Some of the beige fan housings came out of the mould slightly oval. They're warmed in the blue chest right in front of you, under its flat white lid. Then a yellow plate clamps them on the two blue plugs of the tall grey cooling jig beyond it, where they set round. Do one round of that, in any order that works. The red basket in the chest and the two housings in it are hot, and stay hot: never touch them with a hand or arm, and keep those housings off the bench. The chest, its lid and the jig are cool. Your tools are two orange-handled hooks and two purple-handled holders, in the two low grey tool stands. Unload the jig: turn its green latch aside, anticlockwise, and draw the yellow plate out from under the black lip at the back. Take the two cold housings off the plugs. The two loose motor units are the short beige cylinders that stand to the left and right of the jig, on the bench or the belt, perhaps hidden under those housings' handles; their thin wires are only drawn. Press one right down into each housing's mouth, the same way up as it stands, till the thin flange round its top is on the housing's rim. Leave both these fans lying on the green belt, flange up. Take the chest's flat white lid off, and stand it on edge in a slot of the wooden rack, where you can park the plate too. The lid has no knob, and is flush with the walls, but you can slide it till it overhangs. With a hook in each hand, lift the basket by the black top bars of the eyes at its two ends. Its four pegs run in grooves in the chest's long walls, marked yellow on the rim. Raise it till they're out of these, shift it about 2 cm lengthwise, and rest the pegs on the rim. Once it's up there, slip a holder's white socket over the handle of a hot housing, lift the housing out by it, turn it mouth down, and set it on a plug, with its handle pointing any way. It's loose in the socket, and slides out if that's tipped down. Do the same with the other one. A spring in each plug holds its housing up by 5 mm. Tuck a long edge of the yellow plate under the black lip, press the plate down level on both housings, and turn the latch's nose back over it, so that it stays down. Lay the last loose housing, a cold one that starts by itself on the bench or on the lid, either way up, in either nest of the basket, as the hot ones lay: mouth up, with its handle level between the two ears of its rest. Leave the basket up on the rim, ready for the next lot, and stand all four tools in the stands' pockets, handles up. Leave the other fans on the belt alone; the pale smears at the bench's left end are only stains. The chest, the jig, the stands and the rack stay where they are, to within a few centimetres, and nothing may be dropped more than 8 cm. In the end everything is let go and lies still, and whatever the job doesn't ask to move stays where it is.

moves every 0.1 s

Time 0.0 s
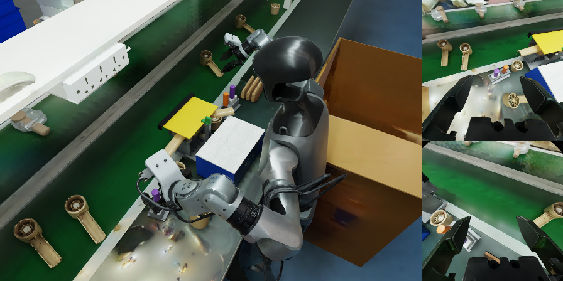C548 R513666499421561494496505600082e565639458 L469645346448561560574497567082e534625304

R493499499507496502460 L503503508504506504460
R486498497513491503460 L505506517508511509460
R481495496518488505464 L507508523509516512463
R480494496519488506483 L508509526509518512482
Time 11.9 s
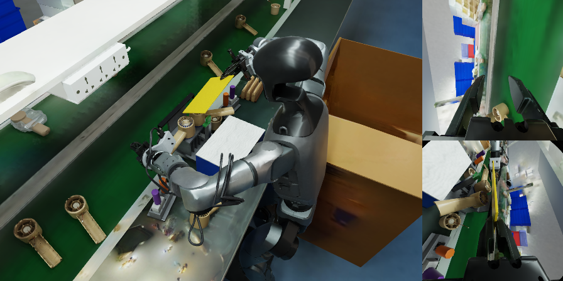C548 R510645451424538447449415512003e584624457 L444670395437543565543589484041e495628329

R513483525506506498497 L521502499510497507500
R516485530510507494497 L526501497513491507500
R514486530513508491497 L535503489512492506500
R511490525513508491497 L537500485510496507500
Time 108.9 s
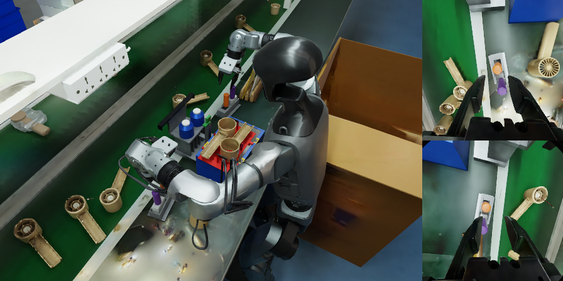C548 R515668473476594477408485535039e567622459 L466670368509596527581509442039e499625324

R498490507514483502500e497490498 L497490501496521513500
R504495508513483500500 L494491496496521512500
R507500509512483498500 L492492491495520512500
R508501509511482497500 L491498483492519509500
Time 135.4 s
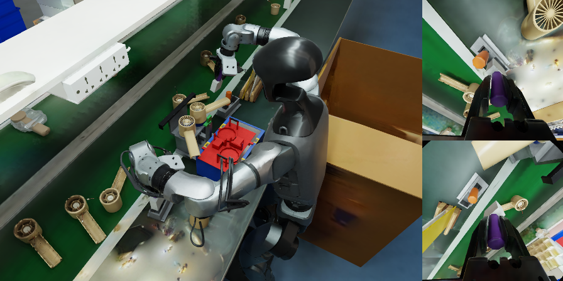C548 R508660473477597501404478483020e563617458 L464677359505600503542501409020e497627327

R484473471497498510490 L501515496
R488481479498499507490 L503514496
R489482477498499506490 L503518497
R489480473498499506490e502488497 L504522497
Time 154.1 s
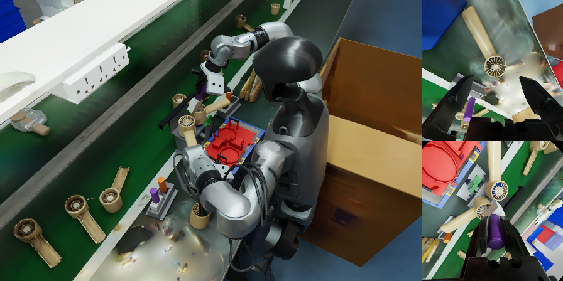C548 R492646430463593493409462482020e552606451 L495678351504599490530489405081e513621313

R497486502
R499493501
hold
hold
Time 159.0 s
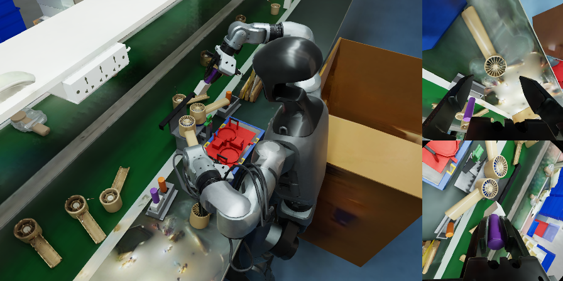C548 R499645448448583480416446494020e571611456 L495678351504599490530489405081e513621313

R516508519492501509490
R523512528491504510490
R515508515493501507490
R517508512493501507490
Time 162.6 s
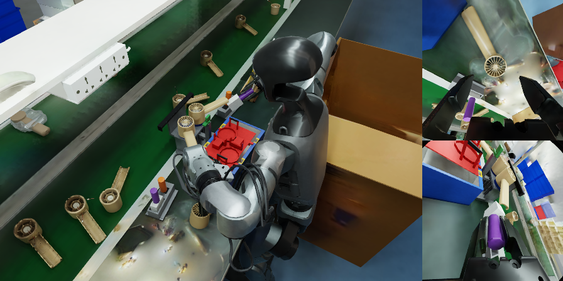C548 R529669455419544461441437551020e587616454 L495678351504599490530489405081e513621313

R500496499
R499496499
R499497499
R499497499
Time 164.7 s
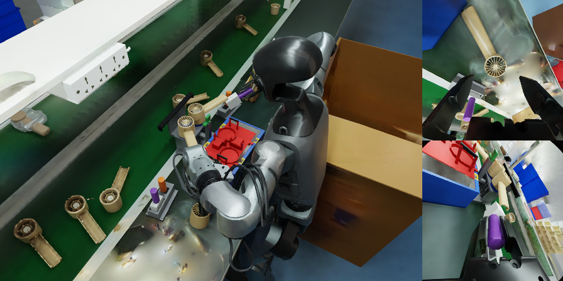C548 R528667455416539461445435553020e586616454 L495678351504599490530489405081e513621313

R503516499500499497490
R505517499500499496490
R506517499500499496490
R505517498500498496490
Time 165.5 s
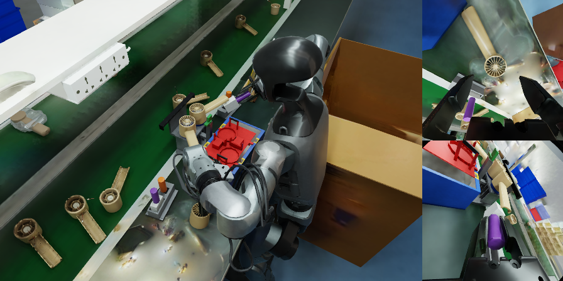C548 R526671454416535459447435554020e583620456 L495678351504599490530489405081e513621313

R509515500502499494490
R509514500502499493490
R509514500502499493490
R509514500502499493490
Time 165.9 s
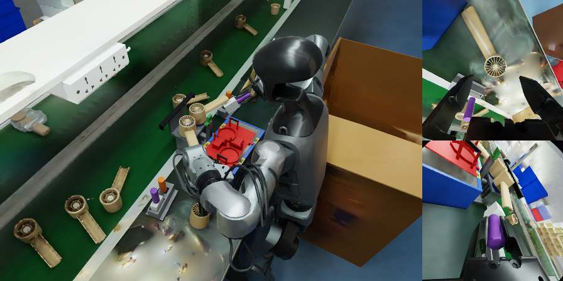C548 R527672454416537459445435553020e583620456 L495678351504599490530489405081e513621313

R507511501502500495490
R506507500501499497490
R503504500
R502502500
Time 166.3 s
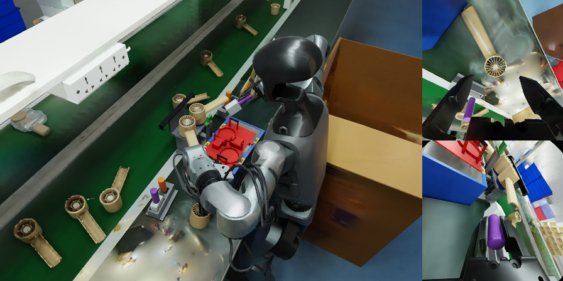C548 R528674454418540459443436552020e583620456 L495678351504599490530489405081e513621313

hold
hold
R509496504
R518493507
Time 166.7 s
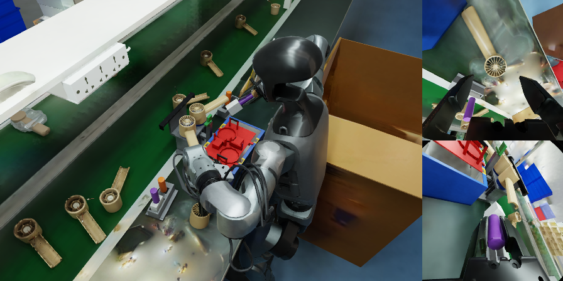C548 R530674454418540459443437552020e583619456 L495678351504599490530489405081e513621313

R519485508
R515479506
R507470503
R500464501
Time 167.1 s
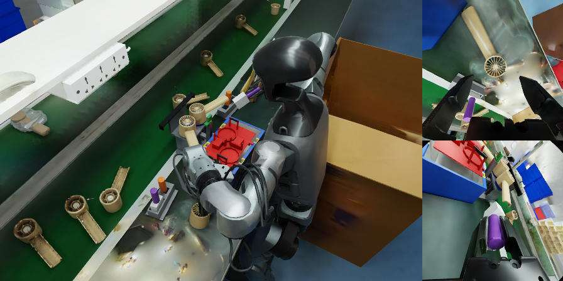C548 R535666457419542459442437551020e587616454 L495678351504599490530489405081e513621313

R495464498
R493466497
R484473501
R476477503
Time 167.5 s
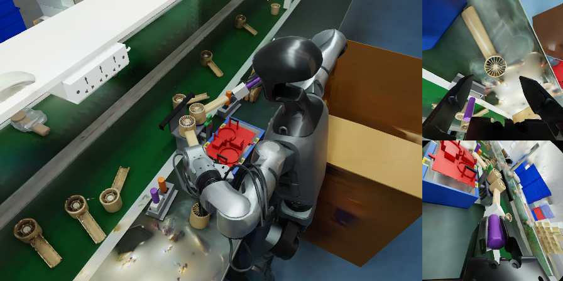C548 R533656456419541458442437552020e592612450 L495678351504599490530489405081e513621313

R472483503501500502490
R472485503
R473492499
R473497495
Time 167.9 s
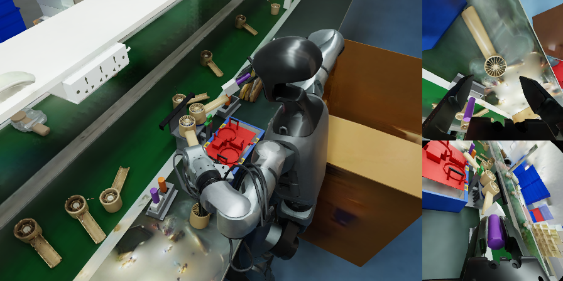C548 R524653456419541459442437551020e591612450 L495678351504599490530489405081e513621313

R482499496
R491503498
R496506500
R499507500
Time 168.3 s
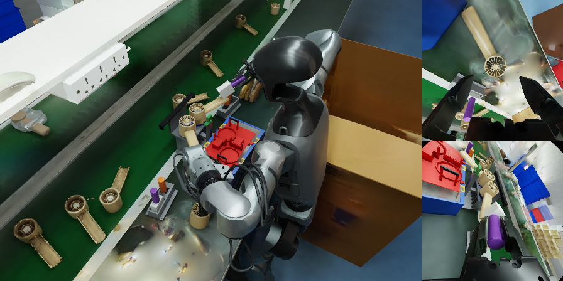C548 R521655455418541459442437552020e589613452 L495678351504599490530489405081e513621313

R501507501
R502506501
R502506500
R501503500
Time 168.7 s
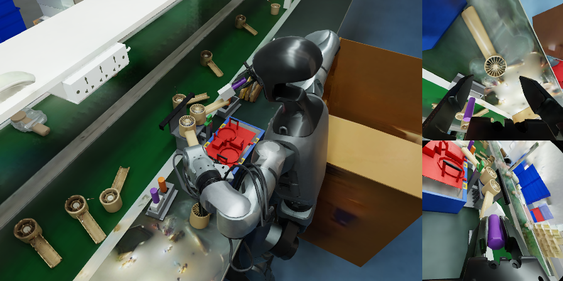C548 R522657455418541459442437552020e589613452 L495678351504599490530489405081e513621313

hold
R497490500
R494482500
R493482501
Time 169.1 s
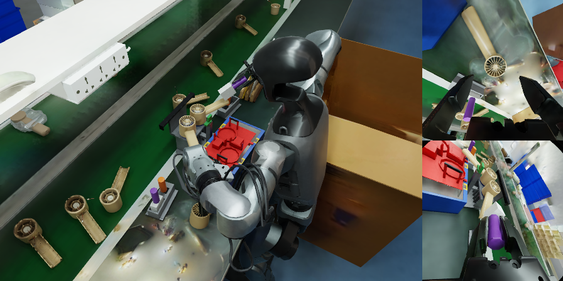C548 R522655455419542459442437551020e589613452 L495678351504599490530489405081e513621313

R494489501
R497495501
R497495501
R497495501
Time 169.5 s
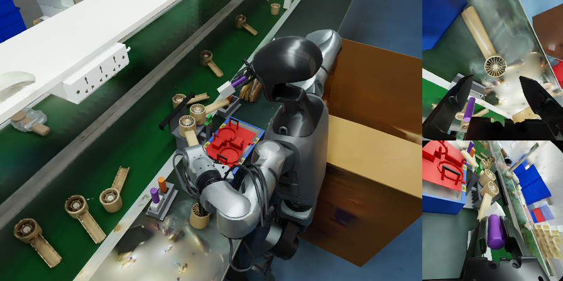C548 R521654455419541459442437551020e589613451 L495678351504599490530489405081e513621313

R497495501
R498496501
R499498500
hold
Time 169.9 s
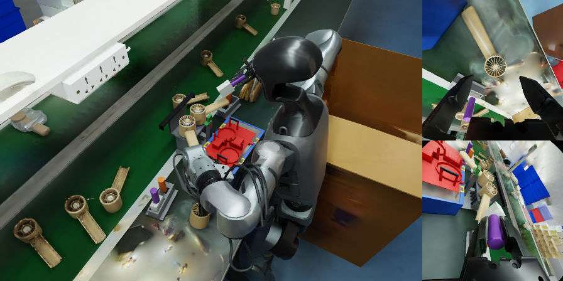C548 R521653455418540459443436551020e589613451 L495678351504599490530489405081e513621313

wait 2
R501500509504498498490 L500511500
R502500517509495495490 L500522499500501501500
R504500522511494493490 L499529498
R506501521512494492490 L499529498
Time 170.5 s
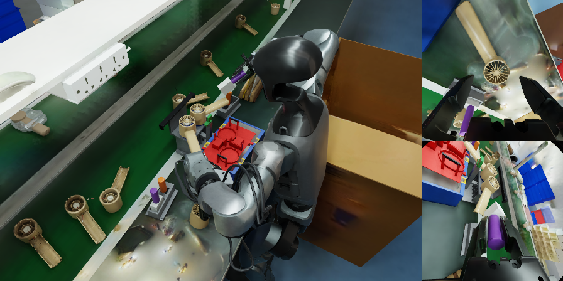C548 R522654460424550459436436542020e588614453 L496685351504599490528489405081e511622314

R508504518511494491490 L499525498
R508506515510494489490 L499522497
R509507512509494488490 L498514498
R510508510509494488490 L498506498
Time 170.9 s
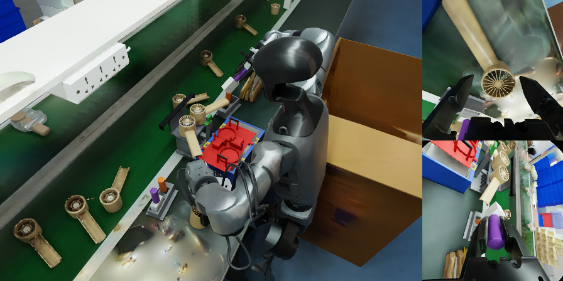C548 R525655465434564460425441528020e585614454 L496692351504599490528489405081e509623316

R511510509508494488490 L499501499500500501460
R511512507508493487490 L500501499499500500460
R508508505506496491490 L500501499499500500460
R507507505506496492490 L500500499500500500460
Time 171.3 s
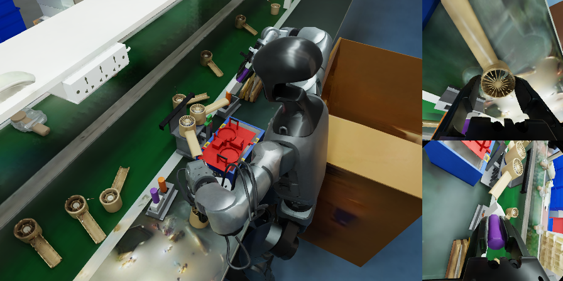C548 R528658467445574461416448519020e584615455 L495692351504599489528489405055e508623316

R507507505505496492490 L500500499500500500460
R507507505506495492490 L500500499500500500460
R505505504504497494490
R505505504504497494490
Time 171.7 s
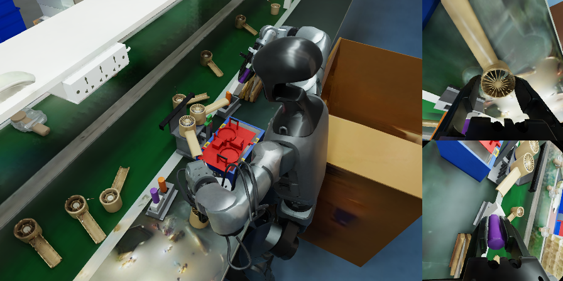C548 R530660468453580462412454512020e582615455 L495692351503599490528489405055e508623316

R505506504505496493490
R506507505506495491490
R504505504504497494490
R502503503502499497490
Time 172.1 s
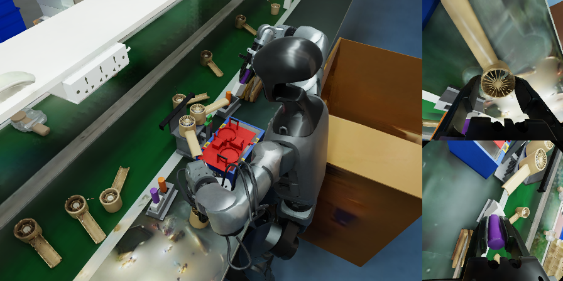C548 R531661469461585464409460507020e581615456 L495692351503599490528489405055e508623316

R501502502
R501501502
R501501502
hold
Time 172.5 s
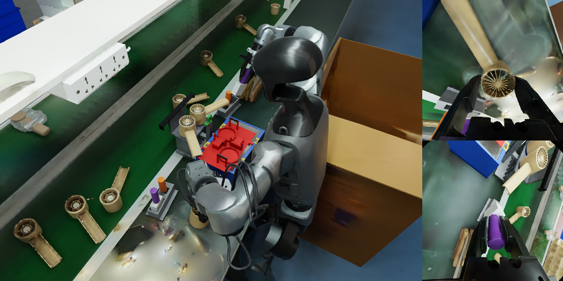C548 R531661469461585465408461506020e581615456 L495692351503599490528489405055e509623316

hold
hold
R502504503503497495490 L500488499500501499490
R504507505506495491490 L500476498501502498490
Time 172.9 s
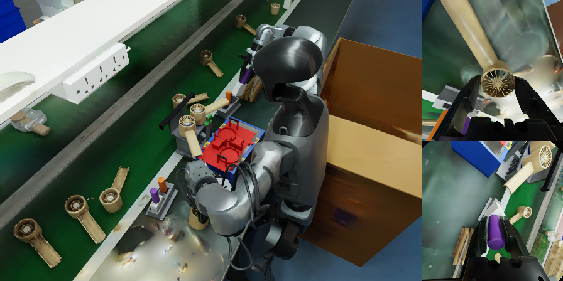C548 R531662470465587465407464503020e580616456 L495690350503599488528488405055e510622315

R504507509509494488490 L500471497505508493490
R504507511510495488490 L502474495508514489490
R501508513511495489490 L502477495512516487490
R500509514511495489490 L503479498515515487490
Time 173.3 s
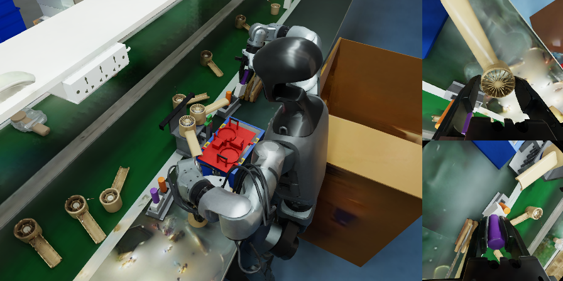C548 R531664473480594474403477492020e575617457 L495682347514599495514493401055e514621313

R497509514511495489490 L504480503518510487490
R496508515511496489490 L505480508521507488490
R492510515511497488490 L504479513523502489490
R489512514510497488490 L505479516523499490490
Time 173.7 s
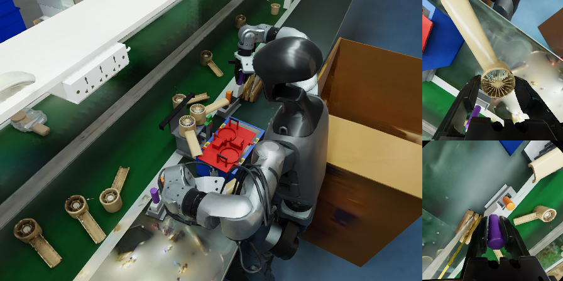C548 R528668477494599484402492483020e567618458 L496675348527595515508514401055e514621312

R488513511507499491490 L504478521523496490490
R489512508504501494490 L504477524523496491490
R492510504502501497490 L502476528523494490490
R493509501e488499498 L501475532522493489490
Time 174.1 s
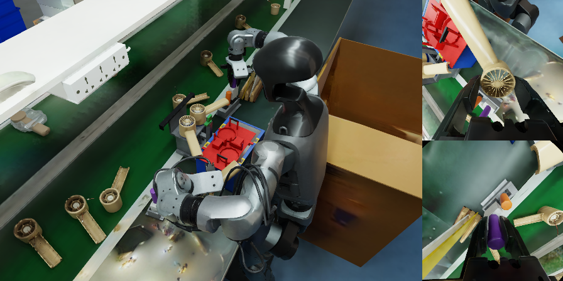C548 R523672478501599488402499482020e559621458 L497668355535585539517535408055e514621313

R497507501e493496498 L499474535521492487490
R500506500 L498473538521492487490
R503506501 L496472539520493485490
R500504500 L495471539520494485490
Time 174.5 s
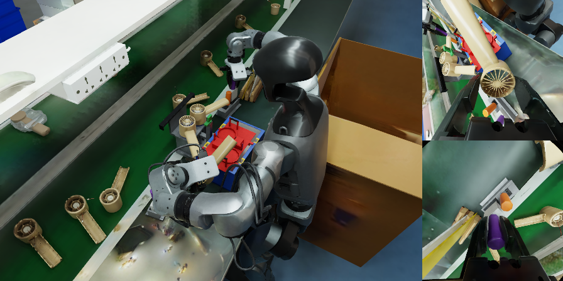C548 R523674478501599489402499482020e558621458 L497660367544568558530550419055e510622315

R500503500 L494471540520495484490
L494471540519495483490
L494471540519495482490
R502500501 L493471540518495482490e484512513
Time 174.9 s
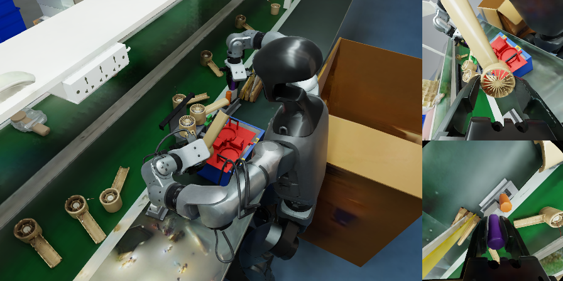C548 R523675478501599489402499482020e558621458 L496652380554546571544556430055e503624320

R502500501 L493471540518496482490e484514514
L493466542520497485490
L492462543520497486490
L493468539518497484490
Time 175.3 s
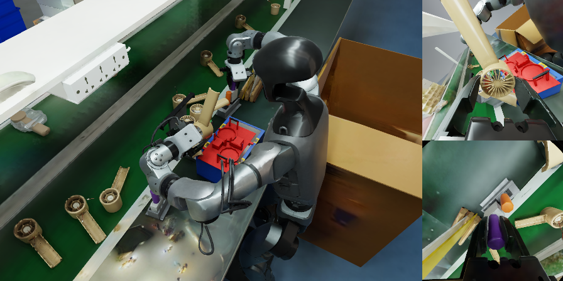C548 R523675478502599489402500482020e558621458 L495644394560521578557557441055e497628326

Re497495498 L494477526513497488490
Re496495498 L494479522511497490490
L495479521511498490490
R501502500 L496479523511498490490
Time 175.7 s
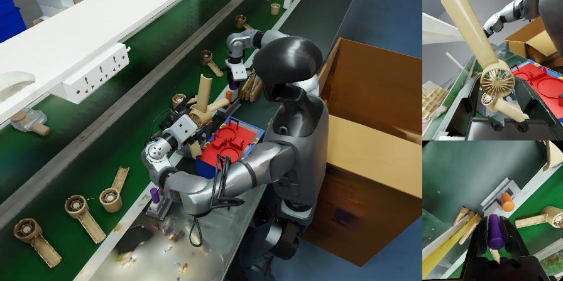C548 R524675478502599489402500482020e557620457 L494640402560504580565554447055e494631331

L495481518509498492490
R498499500 L495483514508498493490
L496484512507498494490
L496485511507498495490
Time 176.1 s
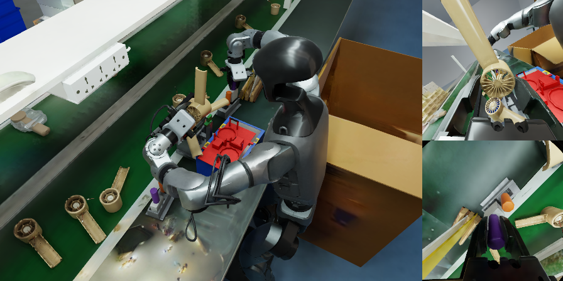C548 R523675478502599489402500482020e557620457 L493637406560495580570552451055e492633334

L497486510507498496490
L497486510507498496490
L497486509507499496490
L497485509506499496490
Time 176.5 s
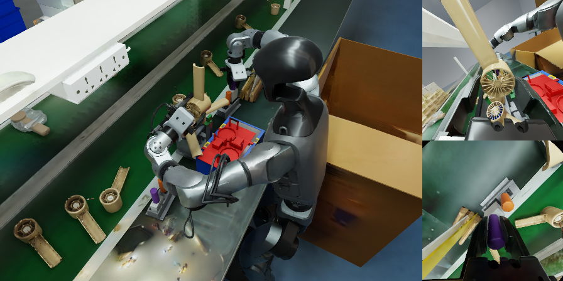C548 R523675478502599489402500482020e557620457 L493636409559490580573550453055e492634336

L497487506505499497490
L497488503504499498490e500504500
L498489502504499499490
L499490502504499501490
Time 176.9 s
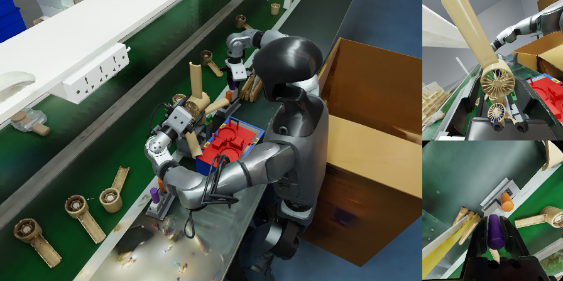C548 R523675478502599489402500482020e557620457 L492635409558487581575548454055e492636336

L500490502504500502490
L499491502503500501490
L499492501
L499494500
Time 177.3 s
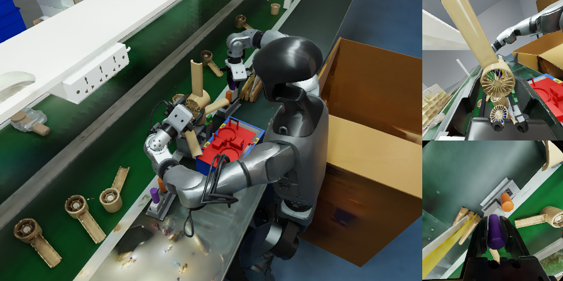C548 R523675478502599489402500482020e557619457 L492633410558487580574551455055e492635336

L500497500
hold
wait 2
R499501498501500499490
R499502497
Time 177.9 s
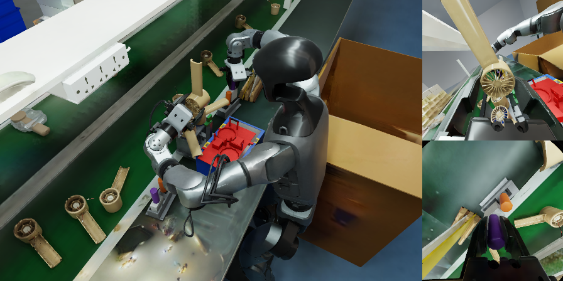C548 R522675478501599489402499482020e557619457 L492633410558486580574551455055e492635336

R501505498
R503507501
R503508502
R503508502
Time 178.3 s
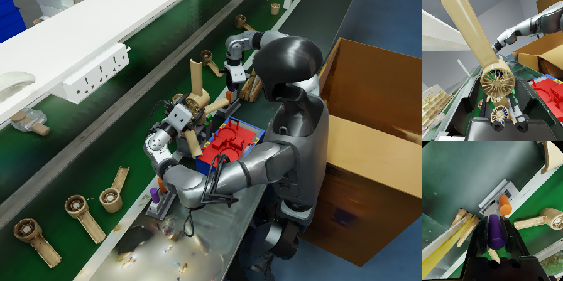C548 R522677477501599489402499482020e557620457 L492633410558486580574551456055e492635336

R503512502
R503516502
R502520501
R502520502
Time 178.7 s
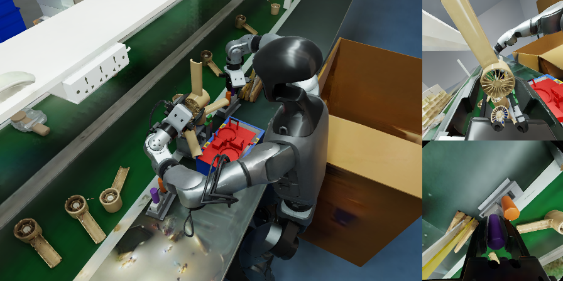C548 R523682477502599489402500482020e556622457 L492633410558486580574551456055e492635336

R502513502
R502506502
R503502502501499499514
R503502502501499498510
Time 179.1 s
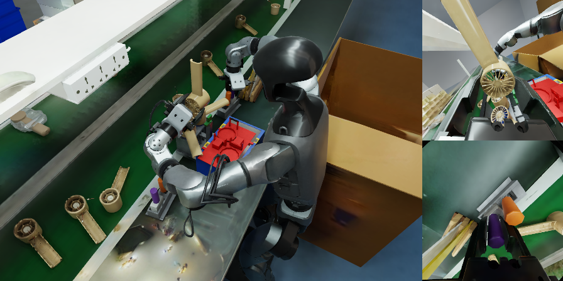C548 R522684477501599489402499482025e555623457 L492633410558486580574551456055e492635336

R503502502501500498508
R503502502
R503501501
R503501501
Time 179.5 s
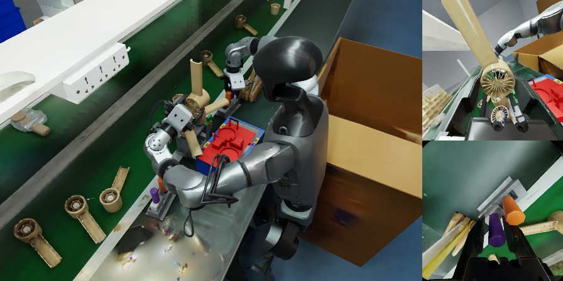C548 R523684478502599490402500482029e555623457 L492633410558486580574551456055e492635336

R501485501
R500468503
R496459501499500503540
R495461499498500504540
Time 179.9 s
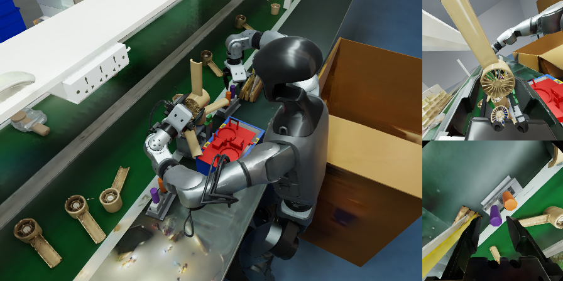C548 R523674479503600491402502482054e557619457 L492633410558486580574551456055e492635336

R491469493493502510537
R486476488489504516518
R482480482486505518507
R480482478484504518500
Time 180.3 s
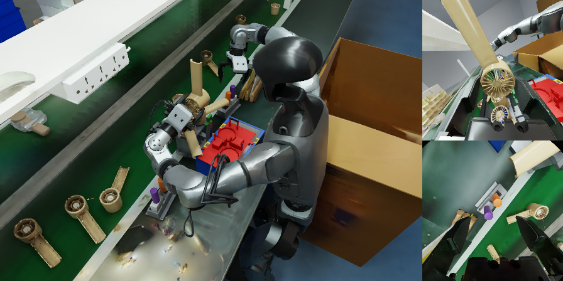C548 R520667476488597480402485488081e560617457 L492633410558486580574551456055e492635336

R478483475482504517500
R478483474481504517500
R478482472480503516500
R479482471479503515500
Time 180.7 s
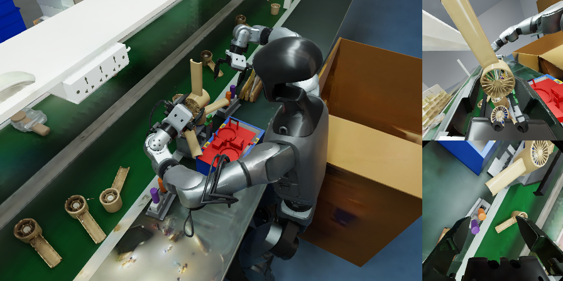C548 R514663467471587461406467498081e563618458 L492633410558486580574551456055e492635336

R479481471478502514500
R480480471478502513500
R480480471478501512500
R481481470478500512500
